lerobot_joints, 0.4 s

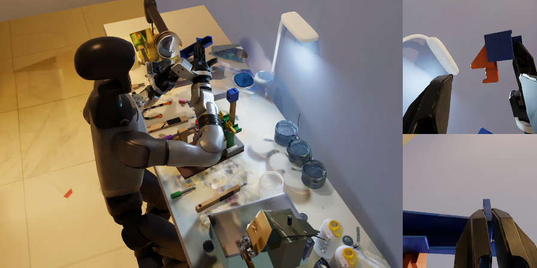R joints -83 -24 67 3 20 -12 -24, 279 160 326, 24 85 46, 45 -52 73, 5. L joints 14 23 7 -19 -93 -14 -50, 232 220 210, 66 -12 74, -71 -43 56, 47. Camera -43 -771 1028, 22 63 -75, 94 -33 0
{"right_j1.pos": -82.9, "right_j2.pos": -24.3, "right_j3.pos": 66.9, "right_j4.pos": 2.9, "right_j5.pos": 19.8, "right_j6.pos": -12.2, "right_j7.pos": -24.1, "right_grip.pos": 6, "left_j1.pos": 14.3, "left_j2.pos": 23.3, "left_j3.pos": 7.0, "left_j4.pos": -18.9, "left_j5.pos": -92.8, "left_j6.pos": -14.1, "left_j7.pos": -49.9, "left_grip.pos": 57}

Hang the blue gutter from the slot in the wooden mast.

{"right_j1.pos": -82.9, "right_j2.pos": -24.3, "right_j3.pos": 66.9, "right_j4.pos": 2.9, "right_j5.pos": 19.8, "right_j6.pos": -12.2, "right_j7.pos": -24.1, "right_grip.pos": 0, "left_j1.pos": 6.8, "left_j2.pos": 19.6, "left_j3.pos": 6.4, "left_j4.pos": -12.9, "left_j5.pos": -102.3, "left_j6.pos": -6.8, "left_j7.pos": -59.6, "left_grip.pos": 57}
